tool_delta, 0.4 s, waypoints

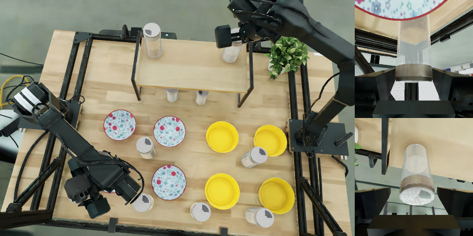R 209 670 506, -10 87 49, -98 0 -20, 80. L -296 810 21, -67 63 -39, 49 -1 -87, 56. Camera 926, 2 95 32, 100 -2 0

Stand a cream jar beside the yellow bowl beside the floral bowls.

R497500507500499500434 L507500506503500502523
